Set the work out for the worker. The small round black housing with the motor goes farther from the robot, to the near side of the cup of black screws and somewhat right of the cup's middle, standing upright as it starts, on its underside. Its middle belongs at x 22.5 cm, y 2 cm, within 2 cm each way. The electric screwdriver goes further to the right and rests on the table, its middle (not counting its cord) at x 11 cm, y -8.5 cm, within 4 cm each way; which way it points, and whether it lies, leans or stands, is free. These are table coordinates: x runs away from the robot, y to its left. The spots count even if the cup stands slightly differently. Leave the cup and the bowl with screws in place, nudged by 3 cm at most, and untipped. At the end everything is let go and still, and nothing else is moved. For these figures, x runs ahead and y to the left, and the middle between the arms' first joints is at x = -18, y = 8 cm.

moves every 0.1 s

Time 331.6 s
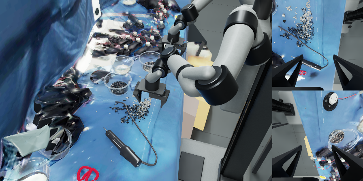C543 R544695525501600499405501531089e610607562 L515694440499600499595501470089e549606372

R496501495500492500500 L491504490500492500500
R491502489500485500500 L481508477500483500500
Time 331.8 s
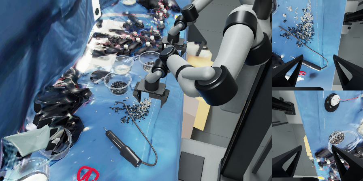C543 R543696524501600499403501524089e610607562 L513694439499600500597501475089e549607372

R484503483500476500500 L467514461499472500500
R479503478500470501500 L463518450499466499500
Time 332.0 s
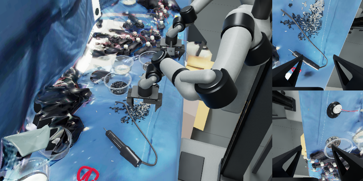C543 R540697521501600499400501505089e607607562 L506697432498600500600502495089e549608371

R479504476500468501500e477498494 L461520447499464499500e498509498
R479504475500468501500e475499493 L464520447499464498500e495511500
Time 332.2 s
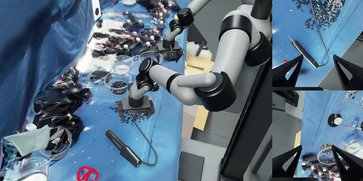C543 R537699516502600498402502482089e603607561 L498700421499600500598501521089e549610370

R475502476501467502500 L463517451499466499500
R475502475501467502500 L464516460500469499500
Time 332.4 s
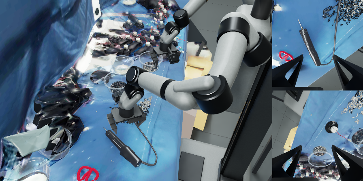C543 R533700511502600499409501459089e598608560 L489703412499600499590501543089e547613371

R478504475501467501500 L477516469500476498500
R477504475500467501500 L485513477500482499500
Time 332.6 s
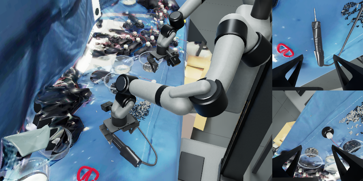C543 R530701508502600499418501443089e594610559 L484705406499600499583501555089e546616371

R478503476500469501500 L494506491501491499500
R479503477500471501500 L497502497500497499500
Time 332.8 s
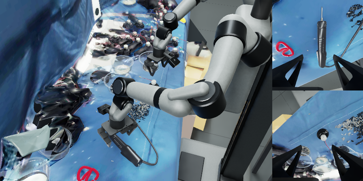C543 R525701503501600499437500422089e588613556 L483707404500600499580501560089e545618372

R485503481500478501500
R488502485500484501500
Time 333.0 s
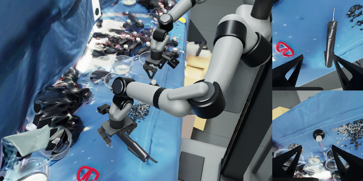C543 R523702499501600500449500414089e584614554 L482707405499600499580501560089e545618372

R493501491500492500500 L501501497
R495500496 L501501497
